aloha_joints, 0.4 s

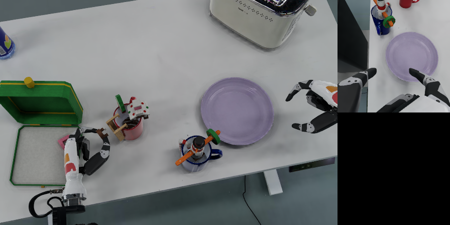R joints 84 -78 -25 94 -44 3 11, 403 -322 183, 7 67 -74, 100 -5 4, 55, tips -7 93 205, -9 170 212, -16 119 145, -37 124 145, -55 128 144. L joints -6 3 -56 -77 81 30 -9, 453 123 91, 51 -86 -6, 86 51 2, 23, tips -16 123 184, -11 174 184, 1 134 131, 21 141 129, 39 150 128. Camera 148 9 948, 37 -7 -93, -18 -98 0
[-0.098, 0.058, -0.978, -1.338, 1.409, 0.527, -0.157, 0.24, -0.016, 0.123, 0.184, -0.011, 0.174, 0.184, 0.001, 0.134, 0.131, 0.021, 0.141, 0.129, 0.039, 0.150, 0.128, 1.473, -1.364, -0.442, 1.633, -0.768, 0.057, 0.184, 0.52, -0.007, 0.093, 0.205, -0.009, 0.170, 0.212, -0.016, 0.119, 0.145, -0.037, 0.124, 0.145, -0.055, 0.128, 0.144]

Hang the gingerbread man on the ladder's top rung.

[-0.116, 0.048, -0.968, -1.343, 1.418, 0.537, -0.123, 0.00, -0.016, 0.122, 0.184, -0.011, 0.174, 0.184, 0.001, 0.134, 0.131, 0.021, 0.141, 0.129, 0.039, 0.150, 0.128, 1.473, -1.364, -0.442, 1.633, -0.768, 0.057, 0.184, 0.57, -0.007, 0.094, 0.205, -0.009, 0.170, 0.212, -0.016, 0.119, 0.145, -0.037, 0.124, 0.145, -0.055, 0.128, 0.144]
